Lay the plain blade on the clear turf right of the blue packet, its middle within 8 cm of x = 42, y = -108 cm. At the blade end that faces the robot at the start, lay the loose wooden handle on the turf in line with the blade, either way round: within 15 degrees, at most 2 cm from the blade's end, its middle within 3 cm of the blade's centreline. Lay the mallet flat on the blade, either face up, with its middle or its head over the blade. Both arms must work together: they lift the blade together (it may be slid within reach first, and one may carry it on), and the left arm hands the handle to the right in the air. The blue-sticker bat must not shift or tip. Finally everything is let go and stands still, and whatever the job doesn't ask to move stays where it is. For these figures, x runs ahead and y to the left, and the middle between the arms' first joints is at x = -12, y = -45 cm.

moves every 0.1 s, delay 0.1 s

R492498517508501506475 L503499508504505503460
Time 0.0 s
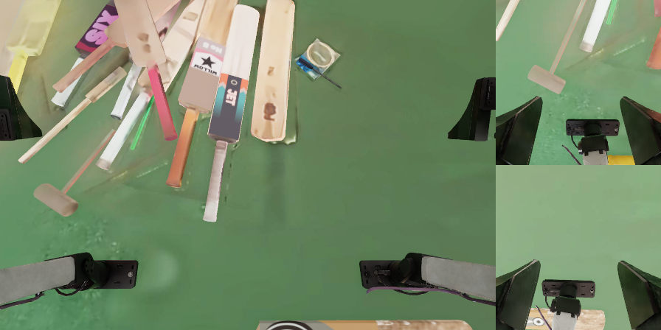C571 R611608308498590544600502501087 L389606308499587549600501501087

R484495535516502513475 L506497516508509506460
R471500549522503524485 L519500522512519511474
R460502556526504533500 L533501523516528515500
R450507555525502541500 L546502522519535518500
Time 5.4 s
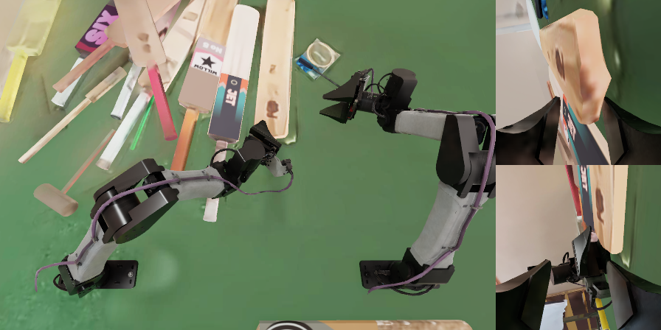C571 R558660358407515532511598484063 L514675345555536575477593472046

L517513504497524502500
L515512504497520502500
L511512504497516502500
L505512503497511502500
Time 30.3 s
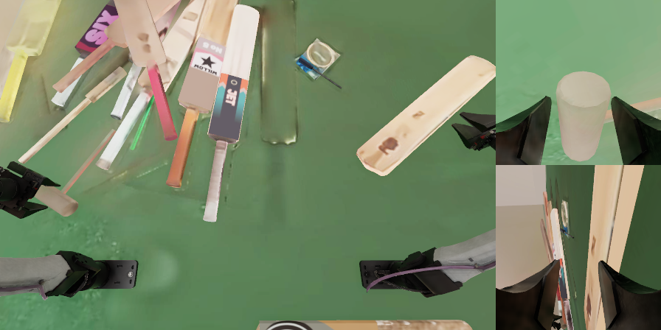C571 R660659345468525591521596481043 L356678291494597523547482587067

R498511490492502502500 L508505495
R497518492492502502500 L505502498
R499516494493503501500 L502502497
R500515495493503500500 L500501498
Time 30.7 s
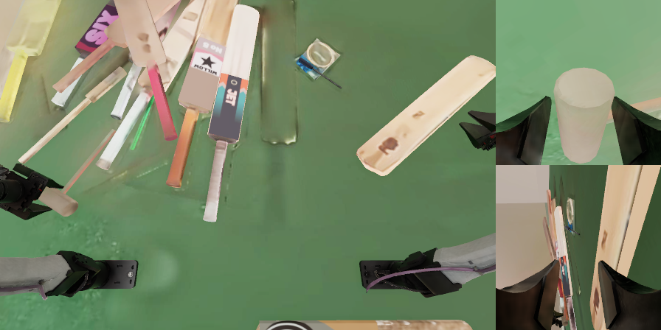C571 R660656343467525591520596481043 L358679291496597522547483586067

R500515495493503500500 L500500498
R500515495493503500500
R501513496494503500500
R502511497495504500500
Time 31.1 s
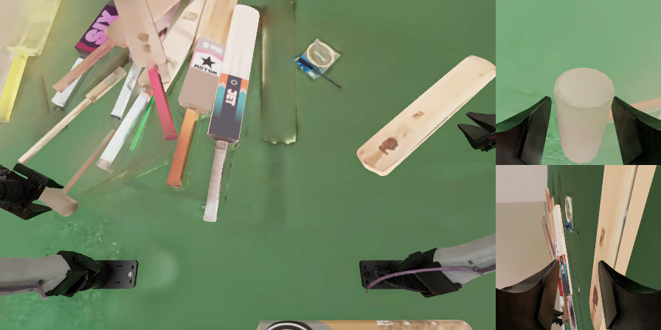C571 R659657342467527591520596479043 L358679291496597522547483586067

R502508498496503500500
R502505498498502500500
R502501499
hold
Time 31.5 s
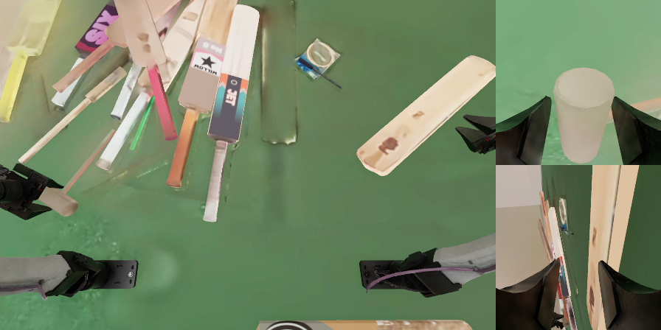C571 R660660342469530590519595475043 L358679291496597522547483586067

hold
hold
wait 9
L500500499500500500460
L499500500500500500460
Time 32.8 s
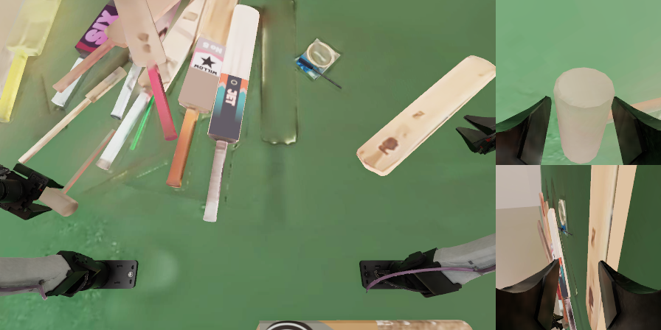C571 R660660342470530590520595475043 L358679290495597522547483586060

L500499501501501500460
L499499500500500500460
L499499500500500500460
L499499500500500500460
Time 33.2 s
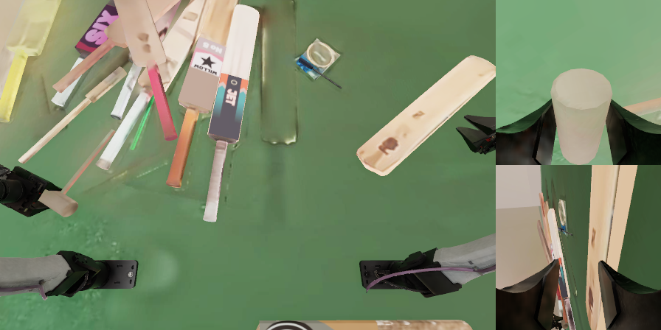C571 R660660342470530590520595475043 L358679291495597522547483587050

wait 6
R494500499497501502500 L501496498499501499490
R488500497495501503500 L503492497
R471496494490501506500 L504482496498501498490
R457494491486500509500 L505471495498500498490
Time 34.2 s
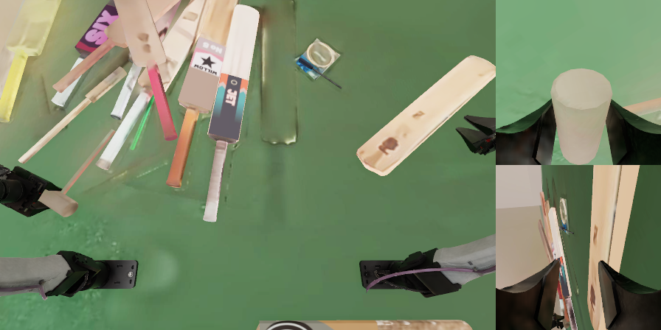C571 R659659341469530590519595475043 L358679291495597522547483587050

R440492489481499511500 L510456497498501498490
R429491488479498513500 L514445501
R425494486476497513500 L527435506501504499490
R426496483474498512500 L541431508501505498490
